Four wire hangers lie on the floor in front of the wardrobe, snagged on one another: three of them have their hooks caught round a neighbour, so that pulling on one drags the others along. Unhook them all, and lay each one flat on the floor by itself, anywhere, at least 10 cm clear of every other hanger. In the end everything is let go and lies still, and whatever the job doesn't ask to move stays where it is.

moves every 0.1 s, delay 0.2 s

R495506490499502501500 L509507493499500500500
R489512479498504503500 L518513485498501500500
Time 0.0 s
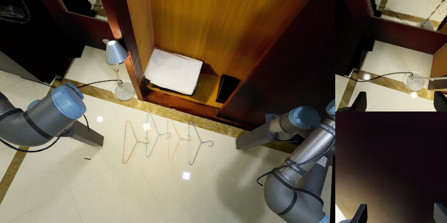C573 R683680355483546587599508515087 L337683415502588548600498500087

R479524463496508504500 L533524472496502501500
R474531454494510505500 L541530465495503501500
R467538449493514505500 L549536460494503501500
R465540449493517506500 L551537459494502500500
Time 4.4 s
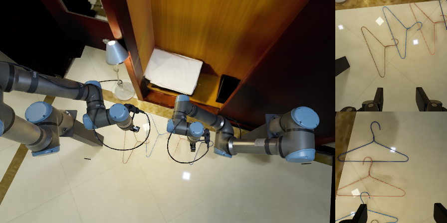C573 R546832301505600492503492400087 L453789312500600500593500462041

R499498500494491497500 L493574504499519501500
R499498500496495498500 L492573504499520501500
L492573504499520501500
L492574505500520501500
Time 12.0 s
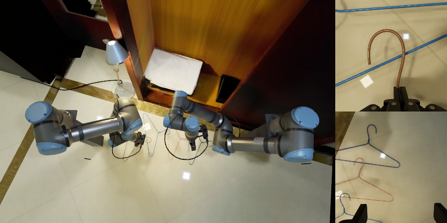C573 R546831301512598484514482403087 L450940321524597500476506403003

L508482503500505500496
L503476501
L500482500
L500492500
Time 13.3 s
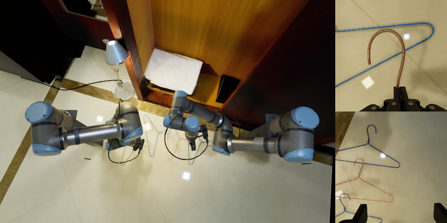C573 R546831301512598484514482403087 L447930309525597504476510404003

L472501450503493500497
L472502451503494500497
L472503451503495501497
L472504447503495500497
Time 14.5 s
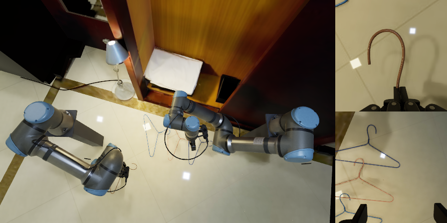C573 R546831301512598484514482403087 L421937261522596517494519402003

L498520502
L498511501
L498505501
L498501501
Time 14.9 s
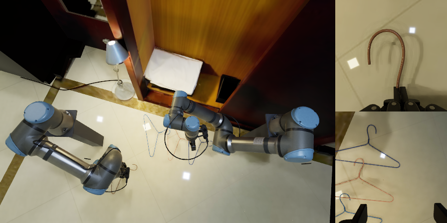C573 R546831301512598484514482403087 L421945261522596517494519402003

L498501501
hold
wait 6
L500499500501500500525
L500499500501500500525
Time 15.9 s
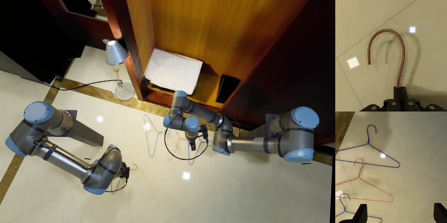C573 R546831301512598484514482403087 L420946261522596517494519402003

L501486500500500500525
L502473499500500499513
L504460501
L506458504500499500500
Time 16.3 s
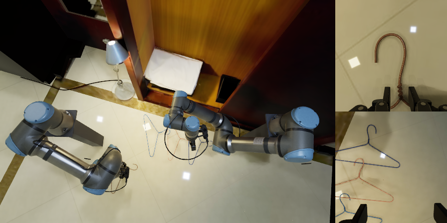C573 R546831301512598484514482403087 L420944261522596518494520402028

L514466515498498501500
L521476524498496501500
L531489537497495501500
L537494544497494502500
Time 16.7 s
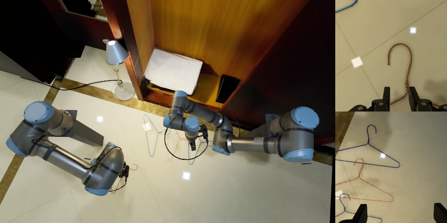C573 R546831301512598484514482403087 L423930265521596517496519402028

L544498553496493503500
L546498556496492503500
L549498558495492502500
L548498558495492502500
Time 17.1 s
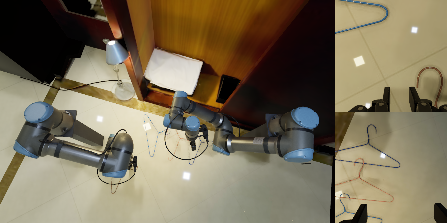C573 R546831301512598484514482403087 L437928281517597515503514401028

L548497559496492503500
L549497559496492503500
L549497559496492503500
L549498558495492502500
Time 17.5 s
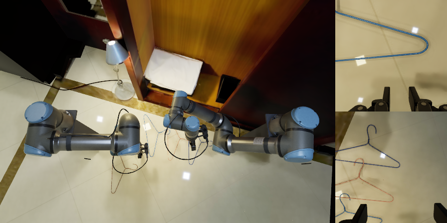C573 R546831301512598484514482403087 L455928302512599511513509401028

L549497559495492502500
L549497559496492502500
L545497556496493503500
L542497551496493502500
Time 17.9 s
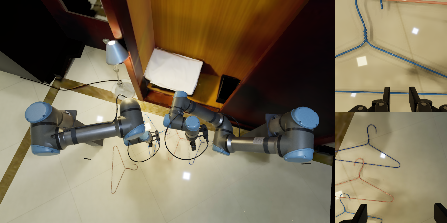C573 R546831301512598484514482403087 L473928322507600505523504403028

L532497538497495502500
L524498528498496501500
L511498513
L505498507
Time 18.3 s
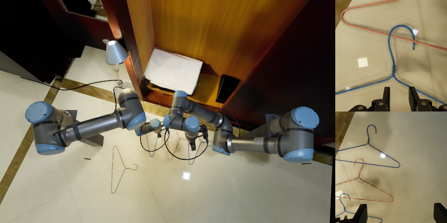C573 R546831301512598484514482403087 L487927339504600501530500405028

hold
L502499501
L502499501
hold
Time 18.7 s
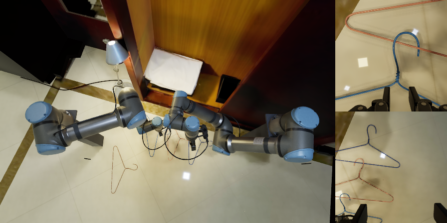C573 R546831301512598484514482403087 L489927341504600501532500405028

hold
hold
L500511500
L500522500
L499534499
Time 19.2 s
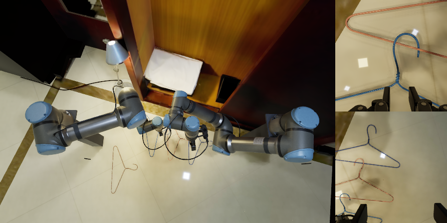C573 R546831301512598484514482403087 L489927341504600501532500405028

L497537498
L497534498
L496530498
L496524498
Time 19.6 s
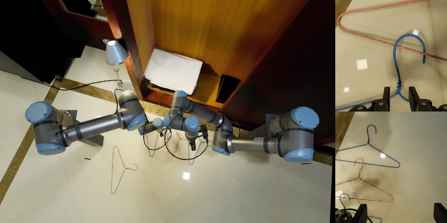C573 R546831301512598484514482403087 L490938341504600501532500405028

L497521498
L497512499
L497506499
L497502498
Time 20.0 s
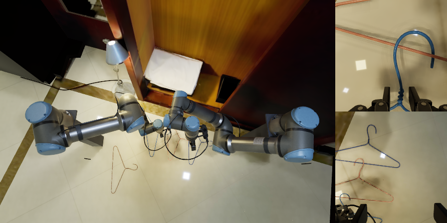C573 R546831301512598484514482403087 L490945341504600501532500405028

L497502499
L497502499
L498501499
L498501499
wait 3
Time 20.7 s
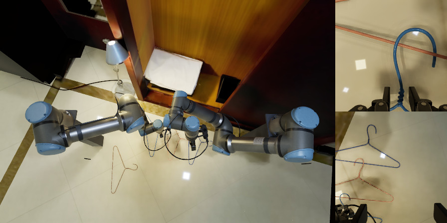C573 R546831301512598484514482403087 L489946341504600501532500405028

hold
L500501500500500500471
L500501500500500500471
L500501500500500500472
L501500500500500500488
hold
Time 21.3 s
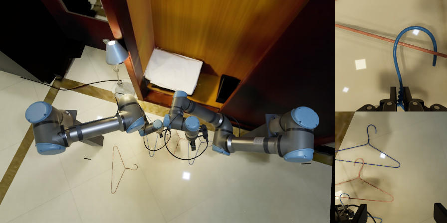C573 R546831301512598484514482403087 L489947341504600501532500405008

hold
L502497501503500505500
L503494501506499510496
L512492503506499510496
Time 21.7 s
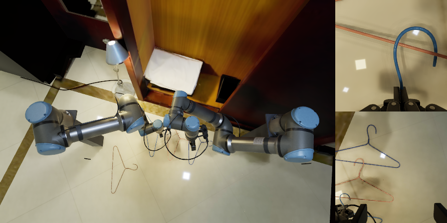C573 R546831301512598484514482403087 L489947341503600501532500405004

L520492505504500506496
L524495506
L524496506
L517491505
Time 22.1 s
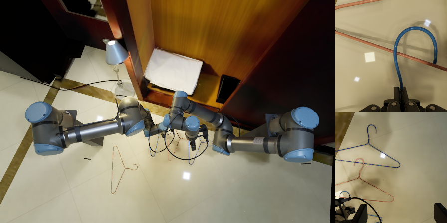C573 R546831301512598484514482403087 L493945342492599508532510406004

L508486502
L503475500
L505468501
L503463501
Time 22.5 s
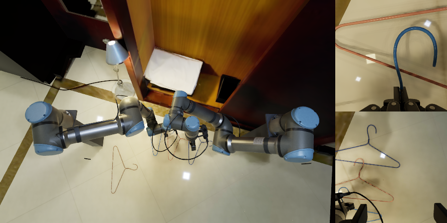C573 R546831301512598484514482403087 L497942343492599508531510406004

L503462501
L503475501
L503488501
L502499501
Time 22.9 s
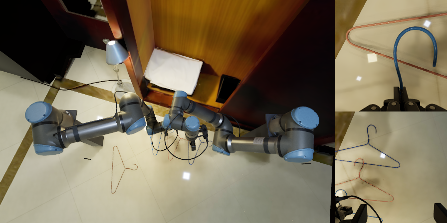C573 R546831301512598484514482403087 L498930343492599508531510406004

hold
L502499500
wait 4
R499512503501501502460 L488497499499492498496
R497523506501502503460 L475495498498484497496
R495544512502504505460 L462495498497477497496
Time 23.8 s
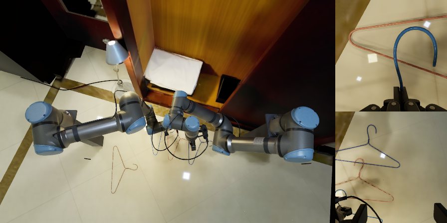C573 R546832301511598484514482403087 L498928343492599508532510406004

R494555515502505505460 L460496498498476497496
R494566518503506507474 L458503497498479497496
R493567519503506507481 L459509497498482497496
R493569519503506508500 L460517497498485498496
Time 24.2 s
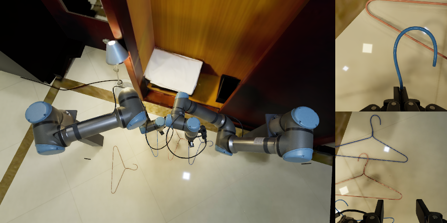C573 R544848306504599486511486402039 L485927342495600503556506418004

R492569519503506507500 L457521496498486499496
R493570519503506507500 L465527496499489499496
R493570519504506507500 L473531497499492499496
R493570519503506507500 L486534498500496500496
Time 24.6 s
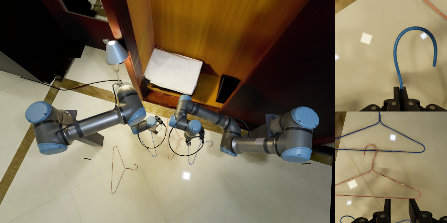C573 R541872313493599491504491401028 L471932342497600500571502430004

R493570519503506507500 L493534500
R493570520503506507500 L498528500
R494570519503506508500 L497522499
R494564517503505507500 L497512499
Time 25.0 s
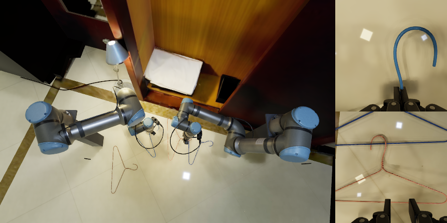C573 R538895319484599495498495400028 L467942342498600500575501434004

R495559516503505506500 L497506498
R496543511502504504500 L497502499
R498532508501503503500 L498501499
R500515503 L498501499
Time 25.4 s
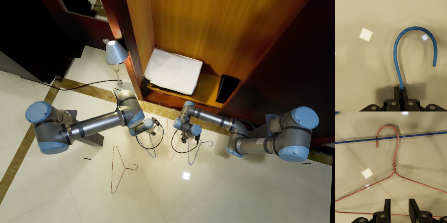C573 R535921327474597502491499400028 L467948342498600500575501434004

R502507501 L498501499
R502501500 L498501499
hold
hold
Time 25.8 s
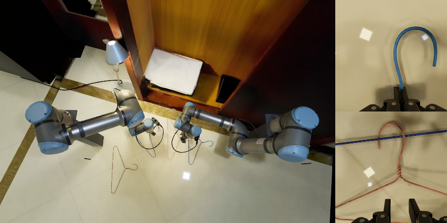C573 R534926328472596503489500401028 L466948342498600500575502434004

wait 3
R505512498 L500500500500500500524
R508523497 L500499500500500500524
R509531496 L500487500500500500524
R507530497 L500475500500500500513
R504529498 L502461501
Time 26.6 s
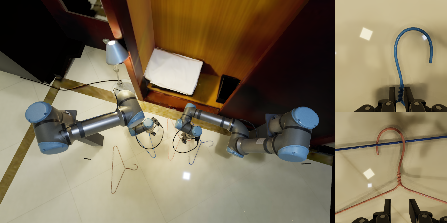C573 R536932328473596503489500401028 L466948341497600500575502434021

R502528499 L503457501
R499523500 L501455497500501499500
R497518500 L500457493500502499500
R497510500 L496456486500504499500
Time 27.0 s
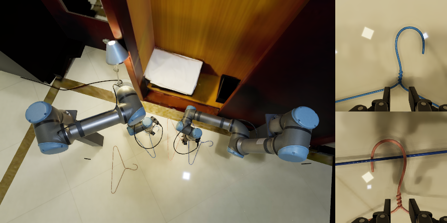C573 R539943327473596503489500401028 L465935341497600500575502434028

R498503500 L494456483500505499500
R498498501 L491448477500506499500
R498498501 L489441473500506499500
L488435469500507499500
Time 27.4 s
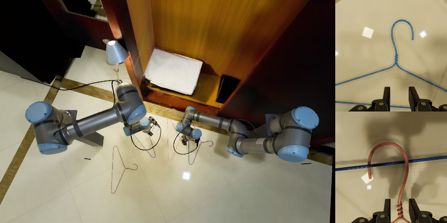C573 R538946327473596503489500401028 L462919335498600500572501430028

L488436469500507499500
L488436469500507499500
L487435469500507499500
L487435469500507499500
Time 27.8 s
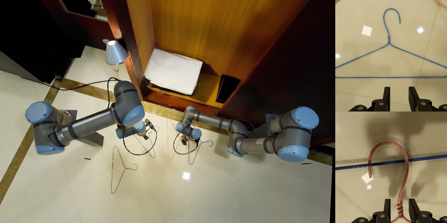C573 R538946327473596503489500401028 L456896324498600500565501424028

L487435469500508499500
L488436469500508499500
L487436469500507499500
L488440471500506499500
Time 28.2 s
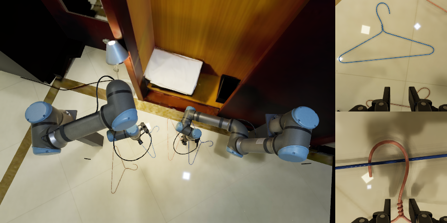C573 R538946327473596503489500401028 L450873313499600500558501418028

L488445473500506499500
L492459480500505499500
L495471486500503500500
L499486494
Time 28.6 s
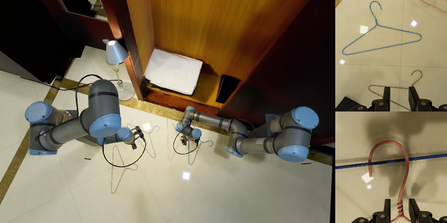C573 R538946327473596503489500401028 L444852302499600500551500414028

L500494497
hold
hold
hold
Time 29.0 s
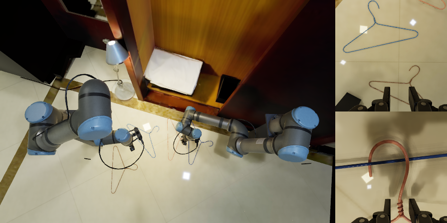C573 R538946327473596503489500401028 L443847300499600500549500413028

hold
R500501500500500500472
R500501500500500500472
R500501500500500500473
R501501499500500499489
hold
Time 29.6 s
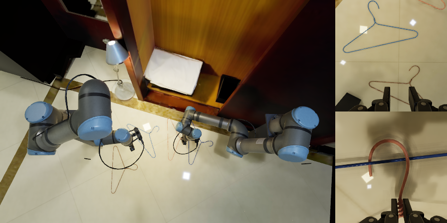C573 R538946327472596503489500401007 L443846300499600500549500413028

hold
R502498500502500495500
R504495500504500490496
R505493500506500486496
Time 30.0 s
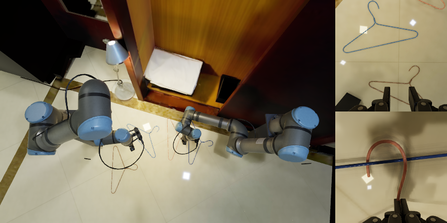C573 R538946327474596503489500401004 L443846300499600500549500413028

R505492500506500486496
R505492500506500485496
R505491500505500485496
R507491502504502487496
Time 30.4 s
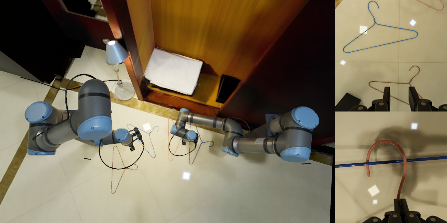C573 R540944327490599509490508401004 L443846300499600500549500413028

R510490503504505489496
R514492505503509493496
R516493506501511497496
R513489506500508500496
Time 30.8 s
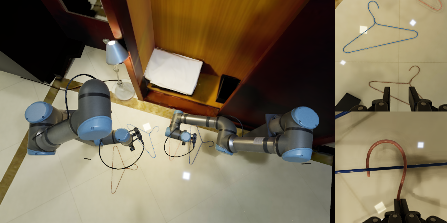C573 R544941328507599514488515402004 L443846300499600500549500413028

R510486503500505500496
R505478500
R503474500
R502470500
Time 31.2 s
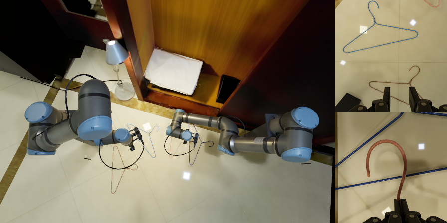C573 R547936329509599514479515403004 L443846300499600500549500413028

R502469500
R502480500
R502492500
hold
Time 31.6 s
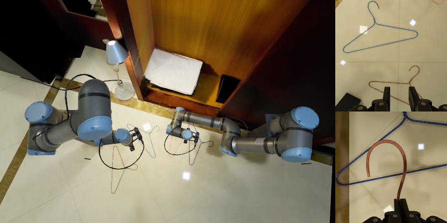C573 R547925329509599514478515404004 L443846300499600500549500413028

hold
R500501488500496500496
R499500476500492500496
R498498455500484501496
R497497444500480502496
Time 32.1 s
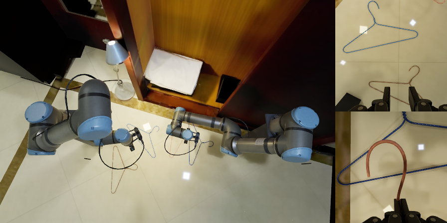C573 R548925327509599514481515403004 L443846300499600500549500413028

R497497432501476503496
R497497430501476503496
R500497428501476502496
R503498428500476502496
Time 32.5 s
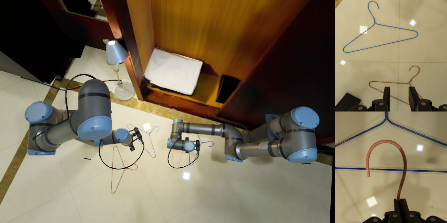C573 R546924306503599516505516401004 L443846300499600500549500413028

R509499429500476502496
R516501430500477503496
R527504434501479502496
R534507437501481502496
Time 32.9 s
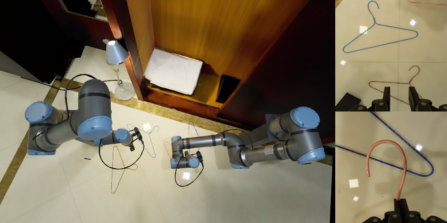C573 R547923280495599516535517408004 L443846300499600500549500413028

R542509443501483501496
R545509446500484502496
R549510449500485502496
R550511450500486502496
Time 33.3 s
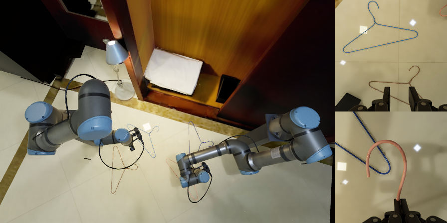C573 R559926257489598516555519419004 L443846300499600500549500413028

R550511452501487501496
R549510453501487501496
R541510461500489501496
R533509467500491501496
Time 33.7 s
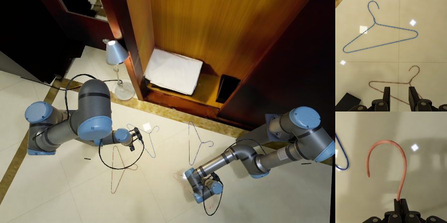C573 R577930238485598514568521430004 L443846300499600500549500413028

R521517479500494500496
R515524485500496500496
R504528492
R502527495
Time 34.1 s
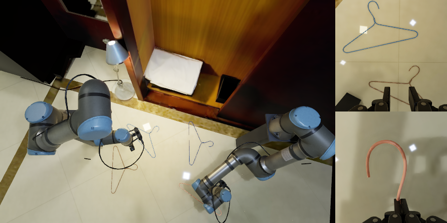C573 R588935227483598513575521438004 L443846300499600500549500413028

R498522498
R499517498
R498508498
R498502498
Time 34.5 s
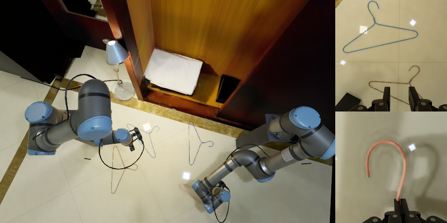C573 R589945226483598512576521438004 L443846300499600500549500413028

R498498498
R499498498
R499498498
R499499498
hold
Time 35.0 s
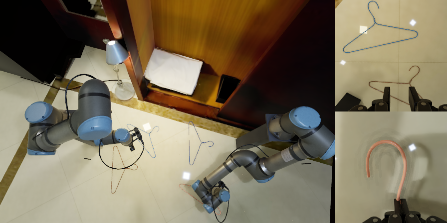C573 R589947226483598512576521438004 L443846300499600500549500413028

hold
hold
hold
R500500500500500500540
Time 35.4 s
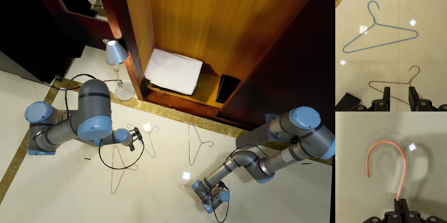C573 R589946226482598512576521438004 L443846300499600500549500413028

R500499500500500500540
R500487500500500500540
R500476501500500500540
R501465502500500500540
